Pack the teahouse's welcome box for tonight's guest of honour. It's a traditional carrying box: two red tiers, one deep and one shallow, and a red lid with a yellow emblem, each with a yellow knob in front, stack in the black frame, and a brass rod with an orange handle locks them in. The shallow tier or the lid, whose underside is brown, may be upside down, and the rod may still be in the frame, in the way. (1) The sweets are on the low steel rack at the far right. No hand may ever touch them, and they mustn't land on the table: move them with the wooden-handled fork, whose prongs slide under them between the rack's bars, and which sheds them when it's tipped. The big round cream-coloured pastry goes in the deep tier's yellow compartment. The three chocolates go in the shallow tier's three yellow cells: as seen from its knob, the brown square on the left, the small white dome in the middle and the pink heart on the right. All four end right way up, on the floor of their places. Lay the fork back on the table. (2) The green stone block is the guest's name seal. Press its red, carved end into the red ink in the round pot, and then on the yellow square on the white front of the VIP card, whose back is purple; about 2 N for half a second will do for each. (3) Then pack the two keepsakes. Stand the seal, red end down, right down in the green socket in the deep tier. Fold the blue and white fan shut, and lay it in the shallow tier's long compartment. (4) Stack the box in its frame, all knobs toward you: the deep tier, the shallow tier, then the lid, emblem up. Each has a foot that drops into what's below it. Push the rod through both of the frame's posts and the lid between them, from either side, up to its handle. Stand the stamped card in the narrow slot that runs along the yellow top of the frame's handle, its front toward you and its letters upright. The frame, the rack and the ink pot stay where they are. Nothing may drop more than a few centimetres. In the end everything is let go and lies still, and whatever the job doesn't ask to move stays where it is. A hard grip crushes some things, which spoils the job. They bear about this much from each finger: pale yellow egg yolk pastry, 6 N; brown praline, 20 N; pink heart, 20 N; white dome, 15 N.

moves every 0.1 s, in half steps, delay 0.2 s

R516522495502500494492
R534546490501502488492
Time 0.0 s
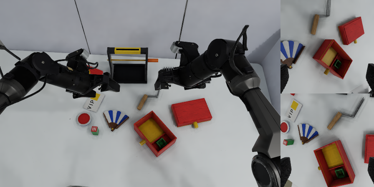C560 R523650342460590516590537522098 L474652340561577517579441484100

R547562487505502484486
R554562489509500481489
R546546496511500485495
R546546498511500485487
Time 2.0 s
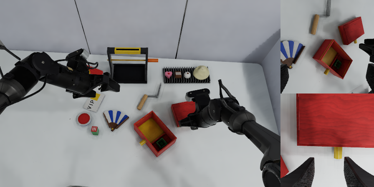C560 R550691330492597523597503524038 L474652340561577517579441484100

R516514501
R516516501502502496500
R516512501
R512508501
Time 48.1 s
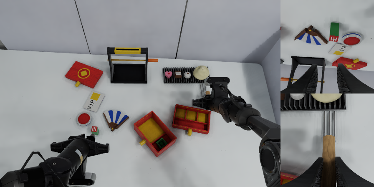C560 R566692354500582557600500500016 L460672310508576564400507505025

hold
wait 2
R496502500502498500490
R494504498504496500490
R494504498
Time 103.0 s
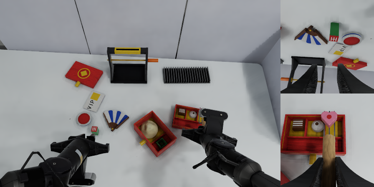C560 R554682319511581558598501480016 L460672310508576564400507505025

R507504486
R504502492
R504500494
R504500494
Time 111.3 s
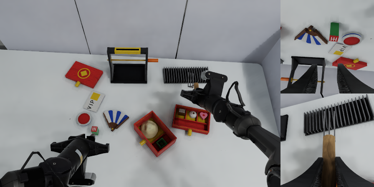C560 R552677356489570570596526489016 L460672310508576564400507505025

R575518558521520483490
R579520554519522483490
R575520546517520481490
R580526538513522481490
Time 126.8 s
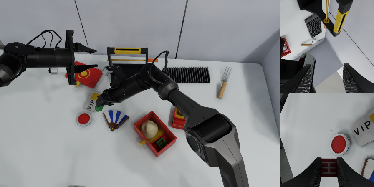C560 R463676344421560492550572549020 L464646368580548537497442581040

R515468527457526512490
R518468529457526512490
R518468529459526514490
R518468529459526514490
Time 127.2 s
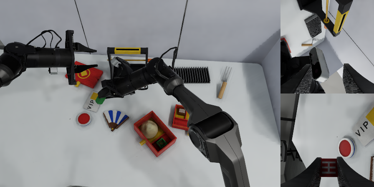C560 R466672349415553493551584519020 L464646368580548537498441581040

R518468529459526514490
R518468529459526514490
R517468527459526514490
R518466529459526514490
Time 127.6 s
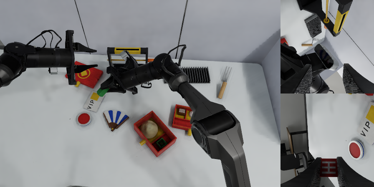C560 R468668354412546496547588495020 L464646368580548537498441581040

R518466529459528514490
R518466529459528514490
R518464531459528514490
R520462535461528514490
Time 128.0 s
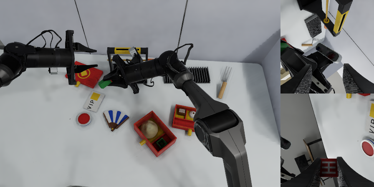C560 R470664359408540500538587468020 L464646368580548537498441581040

R520460537461528514490
R520460537463530514490
R520462537463530514490
R515470525474520509490
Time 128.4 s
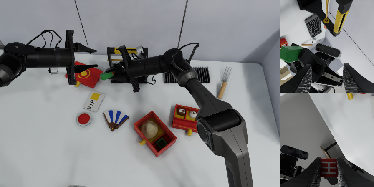C560 R472660364407535506526579444020 L464646368580548537498441581040

R515470521476518509490
R513468521478516509490
R513466523478518509490
R513468517486514507490
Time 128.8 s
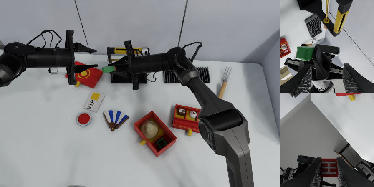C560 R473658367406533512516569430020 L464646368580548537498441581040

R513472517488512507490
R513470515488512507490
R513470517484514509490
R513472513490510507490
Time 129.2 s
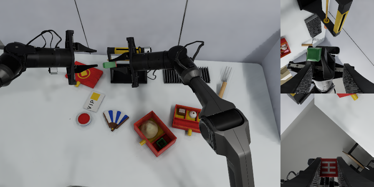C560 R474656370407532515509563423020 L464646368580548537498441581040

R511474511492508506490
R511474511494508504490
R511476509496506504490
R508476508498504504490
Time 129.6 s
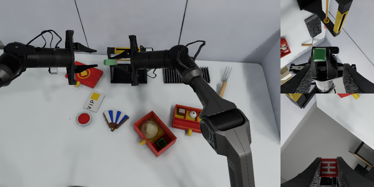C560 R475655371407531517504558419020 L464646368580548537498441581040

R508478506
R508480506
R508482504
R508482504
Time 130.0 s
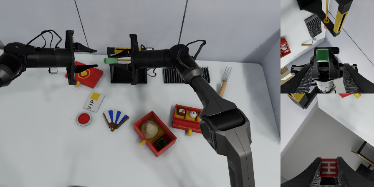C560 R475654372407531518503557418020 L464646368580548537498441581040

R506484502
R502488500
R500492498
hold
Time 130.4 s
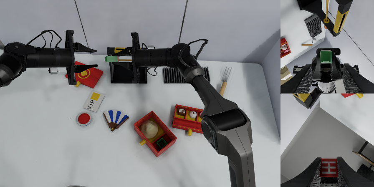C560 R476653372407530520501558418020 L464646368580548537498441581040

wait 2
L512506503
L522512509
L533516512500500502500
L533520514
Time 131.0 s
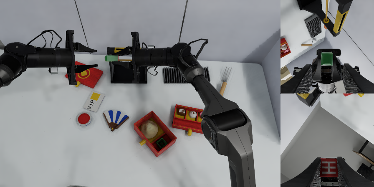C560 R476652372407530519502557418020 L465646368580548537498441581040

L525516511
L521514509
L519512509
L518510507498498502500
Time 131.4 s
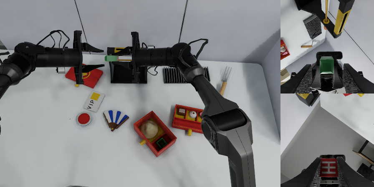C560 R476652372407530519502557418020 L470649371579548537499441580040

L516510507
L514510507
L514512505
L510512503
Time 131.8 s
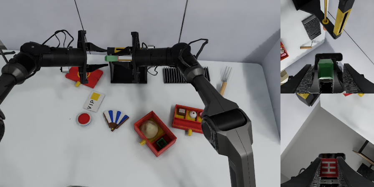C560 R476652372407530519502557418020 L472649372579548538499440580040

L508512504
L504508502
L502506500
L502504500
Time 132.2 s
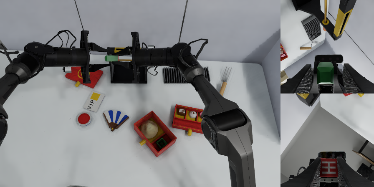C560 R476652372407530519502557418020 L473651372579549537499441580040

L502504500
L502504500498500500460
L502504500498500500460
L500504500498500502476
L500502500500500500481
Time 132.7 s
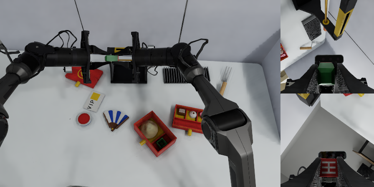C560 R476652373407530520501558418020 L474651372579549537499441581020

L500502500500500500481
L500504500500500500481
L500502500
hold
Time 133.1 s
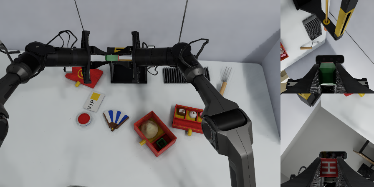C560 R476652372407530519501557418022 L474651372579549537499441581019

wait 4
R500502500500500500522
R500502500500500500522
R500502500500500500516
hold
L500496498
L500496498
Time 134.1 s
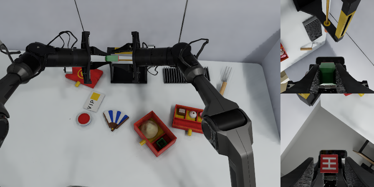C560 R476652372406530519501557418040 L474652373579549537498441581019

L500496498
R514496497 L500496498
R530490494 L500496498
R542486492 L500496498
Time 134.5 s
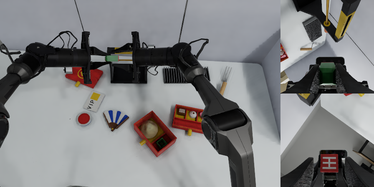C560 R476652372406530519502558418040 L474652373579549537498441581019

R550484491 L500496500
R542488494 L492504494504506508490
R532492494 L485512489509514514490
R516496495 L479520481515522521490
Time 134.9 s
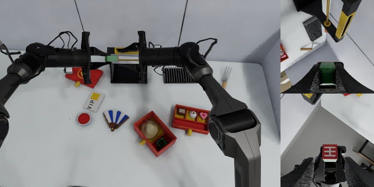C560 R483649371407530520501558418040 L474652372579550537499441581019

R508500498 L479522475517526525490
L475528473520530529490
L474532471518532531490
L474534469518532531490
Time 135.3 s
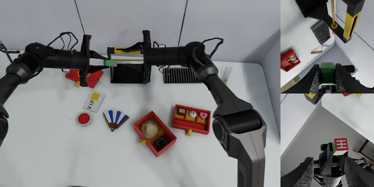C560 R485649370406530519502558419040 L471656369577556532517435574019

L472534469520532531490
L474532467520532533490
L476534467520534533490
L476534467520534533490
